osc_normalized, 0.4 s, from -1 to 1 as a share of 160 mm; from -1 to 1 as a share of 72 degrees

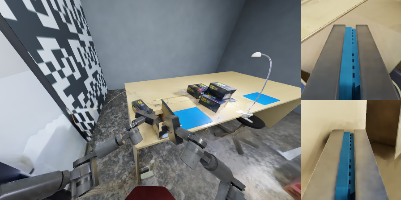R 455 -95 136, 76 27 -59, 55 20 81, 0. L 576 -25 128, 79 -43 -42, -48 -88 -1, 0. Base. Camera 54 1 609, 83 0 -56, 1 -100 0

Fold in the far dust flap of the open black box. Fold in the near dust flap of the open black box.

[0.044, 0.016, -0.089, 0.001, 0.002, 0.000, 1.00, -0.008, -0.010, -0.046, -0.003, 0.001, -0.004, 1.00, 0.000, 0.000, 0.000]
